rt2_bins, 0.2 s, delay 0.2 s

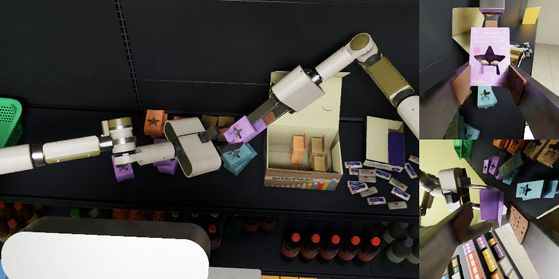R 571 -173 248, -32 73 -60, 37 -49 -79, 50. L 543 -110 206, 48 -79 -37, -87 -48 -11, 45. Camera -61 -82 1083, 56 3 -83, 5 -100 0

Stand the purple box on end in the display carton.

0 127 131 127 128 128 129 128 129 126 130 128 128 128 126
